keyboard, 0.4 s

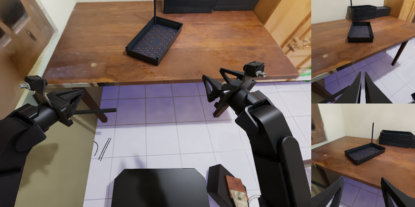R 174 316 277, -41 11 91, 91 0 41, 61. L -229 346 233, 44 31 85, 89 0 -46, 6. Base. Camera 537, 0 87 50, 100 0 0

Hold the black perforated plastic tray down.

R> x1 L> x1 B 21 0 0.0
